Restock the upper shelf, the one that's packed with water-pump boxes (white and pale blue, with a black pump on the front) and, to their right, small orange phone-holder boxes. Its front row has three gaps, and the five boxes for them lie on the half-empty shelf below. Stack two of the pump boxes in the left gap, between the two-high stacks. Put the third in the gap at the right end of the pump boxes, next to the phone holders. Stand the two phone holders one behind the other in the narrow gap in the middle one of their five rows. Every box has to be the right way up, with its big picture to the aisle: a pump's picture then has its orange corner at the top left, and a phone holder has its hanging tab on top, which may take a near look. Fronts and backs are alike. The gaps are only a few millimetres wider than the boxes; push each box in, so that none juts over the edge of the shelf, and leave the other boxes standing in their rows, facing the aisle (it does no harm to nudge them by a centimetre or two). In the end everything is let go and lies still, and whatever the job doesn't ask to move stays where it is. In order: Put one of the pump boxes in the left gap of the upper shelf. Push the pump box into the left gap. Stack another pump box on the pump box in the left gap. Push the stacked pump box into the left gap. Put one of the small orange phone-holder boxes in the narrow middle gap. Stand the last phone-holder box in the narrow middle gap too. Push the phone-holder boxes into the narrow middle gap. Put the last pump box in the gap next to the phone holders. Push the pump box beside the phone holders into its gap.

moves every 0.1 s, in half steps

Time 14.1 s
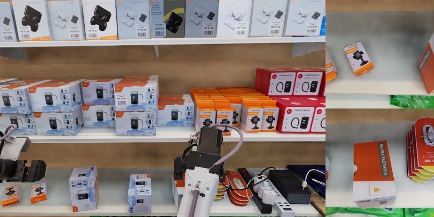C516 R527595400499554584600502500094 L390596402498555583600502501094

L496522500508482506500
L494544500515466513500
L526566505529466514500
L549574513541468514500
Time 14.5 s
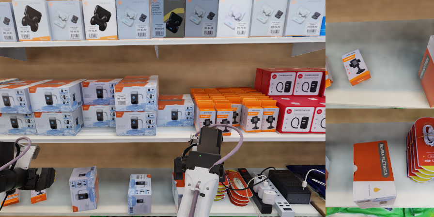C516 R527595400499554584600502500094 L397602404492541591600508505094

L567588512541474510500
L566600506534474508500
L548596497528470506500
L534584490524468507500
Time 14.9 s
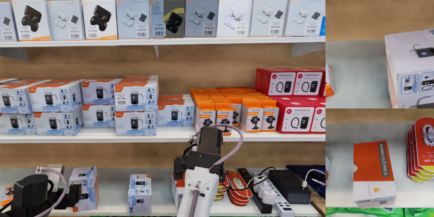C516 R527595400499554584600502500094 L415615407491516598599507508094

L521576483518468505500
L521570477514470505500
L524564471512476503500
L530560466508480504500
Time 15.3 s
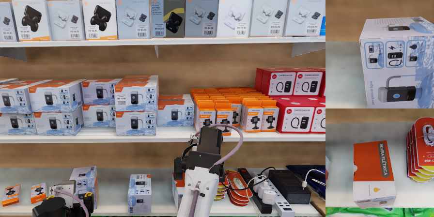C516 R527595400499554584600502500094 L424624405485504599599502515094

L532556468504490506500
L535548474500498506500
L522520507502498502500
L516496539504498500500
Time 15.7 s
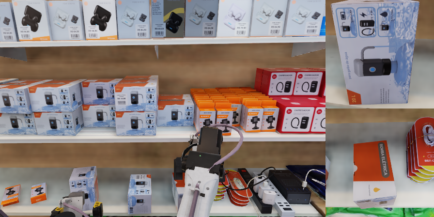C516 R527595400499554584600502500094 L430630403484502599599501516094

L497490548502494500500
L486488547502494500500
L492492530
L503494518
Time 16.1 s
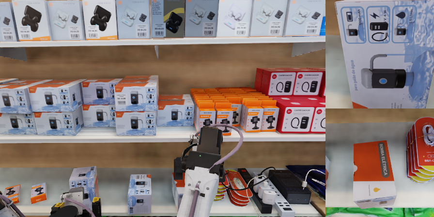C516 R527595400499554584600502500094 L427631408479502598598501521094

L513488513
L511488511
L511488511
L509488510
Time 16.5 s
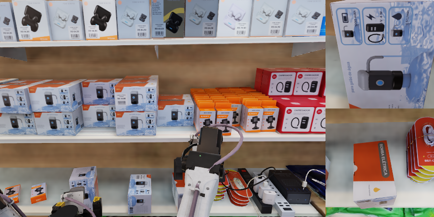C516 R527595400499554584600502500094 L427630409480502598598501520094

L508490508
L504494504
L502496502
hold
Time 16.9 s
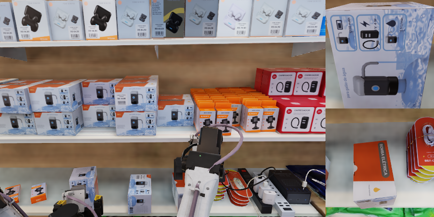C516 R527595400499554584600502500094 L428629409481501598598500519094

hold
L503504514500502500500
L503508528500504500500
L504508534
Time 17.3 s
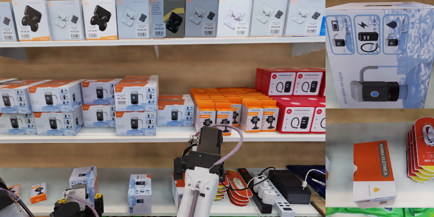C516 R527595400499554584600502500094 L428629412480500598598500520094

L504506534500506500500
L498500534500504500500
L490502537500500500500
L493502524
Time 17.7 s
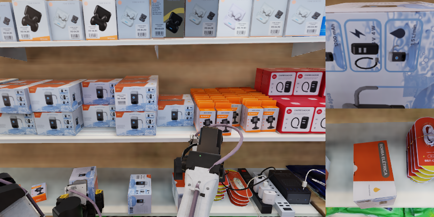C516 R527595400499554584600502500094 L426630418480500598598500520094

L499504510
hold
hold
hold
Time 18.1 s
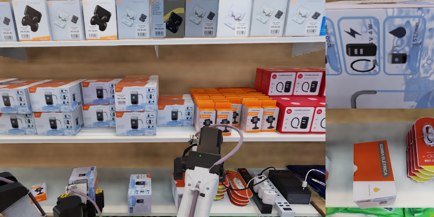C516 R527595400499554584600502500094 L426630419480501598598500520094

hold
hold
L500500500500500500460
L500500500500500500460
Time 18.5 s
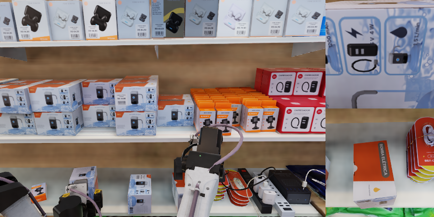C516 R527595400499554584600502500094 L426630419481501598598500519082

L500500500500500500460
L500500500500500500460
L500500500500500500460
L500500500500500500460
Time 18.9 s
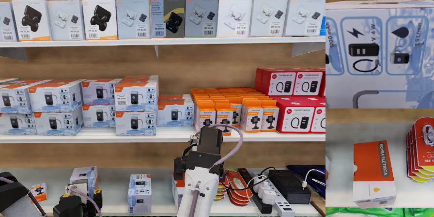C516 R527595400499554584600502500094 L426630419481501598598500519080

hold
R492530492500492500500 L493474490499496510490
R481562487502484502500 L487448483499492520490
R481608479502480502500 L487434447496494546490
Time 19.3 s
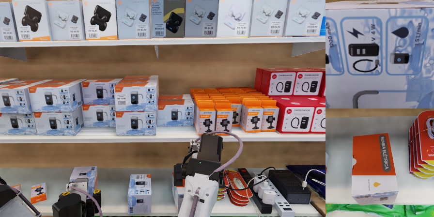C516 R527603399497554584600502502094 L426628418480503598598509519080

R481624473506478500500 L490426416496498566490
R484626471504482500500 L514394391502510576490
R487620473504486502500 L528370384508516580490
R487590487504488502500 L530352394511520588490
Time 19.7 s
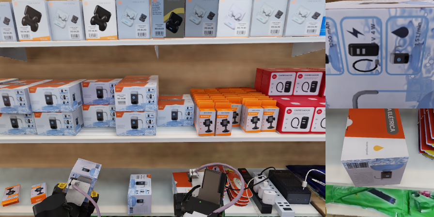C516 R526623395494552585600501507094 L431612401493496600589544508080

R488574497502490502500 L525348409507520598490
R491550517500494500500 L524326433509518600490
R496540528496496500500 L523306449513520595490
R492524534498496500500 L526308459515522593490
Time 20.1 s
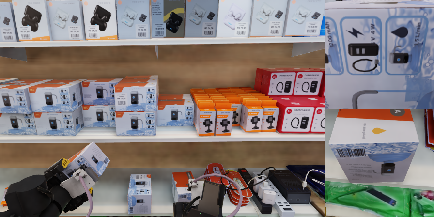C516 R526630398492550586600500510094 L436588390509495599553585499080

R488516533500496502500 L530320458513528593490
R489508519 L527342479512524581490
R492508506 L528364500512520569490
R494510500 L521400517509510548490
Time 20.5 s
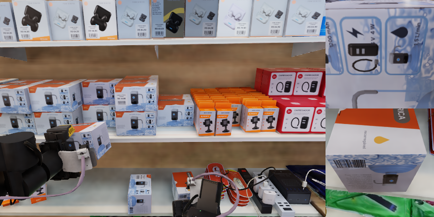C516 R526631401491549587599499511094 L439565388521499598511599498080

R494508500 L513426523506504532490
R492508500 L505450514505504514490
R494508500 L498464502504504504490
R494508500 L496472494504504498490
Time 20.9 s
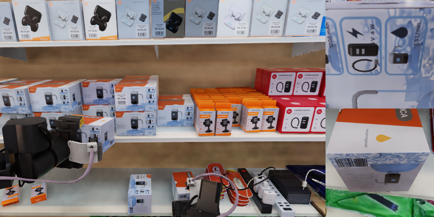C516 R525631401491550586599500511094 L442561392522503598496600498080

R498504502 L490470493506502494490
L488468493506500492490
L488470493503500490490
L488474495503500490490
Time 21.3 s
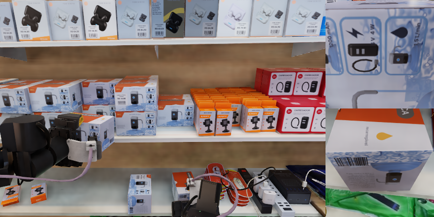C516 R525632401490550586599501511094 L442559391522501597497600499080

L490482495504500492490
L494494496
hold
hold
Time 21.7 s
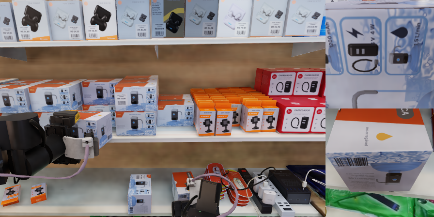C516 R525632401490550586599501511094 L440557391522500597499600501080

hold
L502504502
L502504502
L502504502
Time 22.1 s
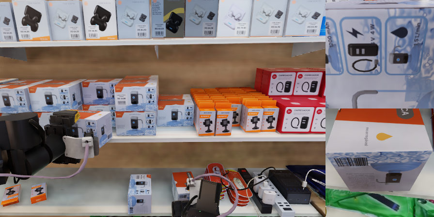C516 R525632401490550586599501511094 L440557391522499597500600501080

L502506502
L502504502
L502506502
L502506502
L502506500
L502506500
L502506500
L502506500
L502504500
L502504500
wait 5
L511502519498506500490
L520502541498514502490
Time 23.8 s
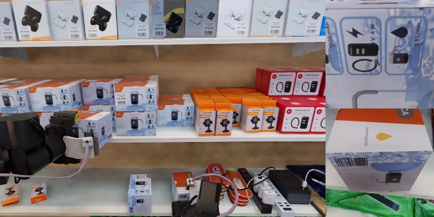C516 R525632401490550586599501511094 L440558392522500597500600501080

L513500557500510500490
L511496563500506500490
L484486541502498498490
L455476518506490496490
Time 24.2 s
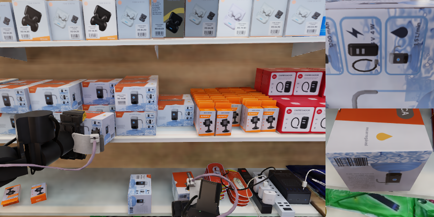C516 R525632401490550586599501511094 L439561403520502598497600498080

L458472508506480494490
L471482512504470498490
L485486519502464500490
L491484523502460500490
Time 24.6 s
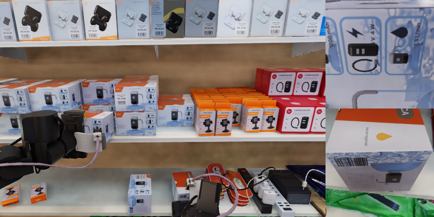C516 R525632401490550586599501511094 L439561405515502599498600498080

L495476520504466498490
L501470518506476496490
L503472520506488496490
L505474522504496496490
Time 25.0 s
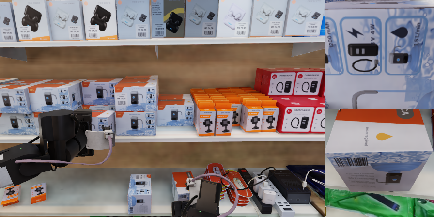C516 R525632401490550586599501511094 L442562409503502600498600498080

L505474518508500494490
L507476518510502491490
L505478512508502494490
L502490508
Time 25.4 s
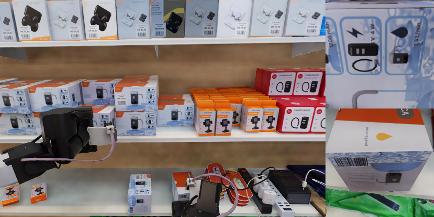C516 R525632401490550586599501511094 L442559411503498600502600502080

L502496506
L502494504
L500494504
L500492502
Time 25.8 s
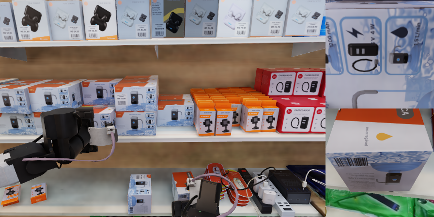C516 R525632401490550586599501511094 L443560411504499600502600501080

L500492502
L498490500
L498490498
L498490498
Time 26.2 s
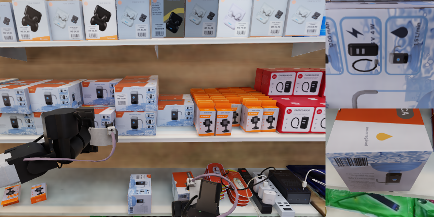C516 R525632401490550586599501511094 L443560412504499600501600501080

L498490498
L498490498
L498490498
L498492498
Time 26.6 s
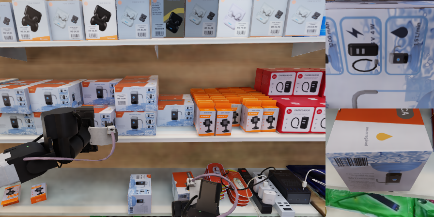C516 R525632401490550586599501511094 L443559412504498600501600502080

L498494498
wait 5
L500508500498500502490
L500514500494500506490
L500520500492500508514
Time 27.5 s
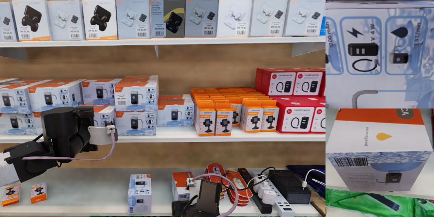C516 R525632401490550586599501511094 L443560412504499600500600501080

L500524500493500510514
L500516500494500506512
L500516500494500506500
L500516500494500504500
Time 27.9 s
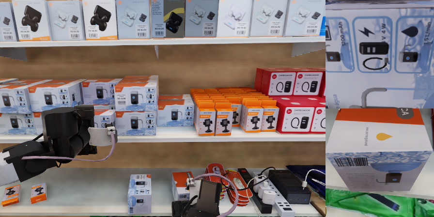C516 R525632401490550586599501511094 L443560412504500600499600500093

L500516500496500504500
L500516500
L500516500
L500516500
L500514500
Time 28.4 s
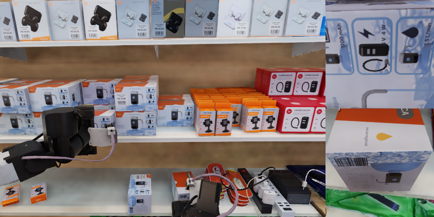C516 R525632401490550586599501511094 L443560411504501600498600499093

L500512500
L500512500
L502512500
L502512502
L502512502
L502510502
L502508502
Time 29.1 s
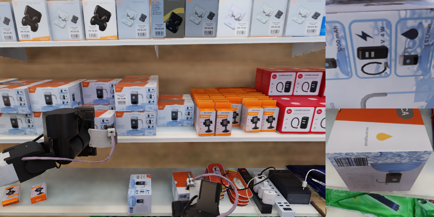C516 R525632401490550586599501511094 L443561411504502600497600498093

L500504500
hold
hold
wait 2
L490504501498494502500
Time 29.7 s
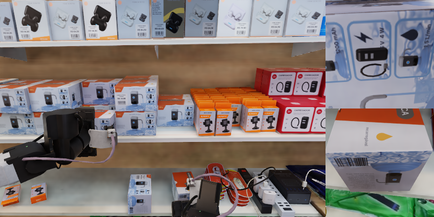C516 R525632401490550586599501511094 L443562412504502600497600498093

L480510501496486504500
L489506481498482504500
L502502462500480504500
L523502447500490504500
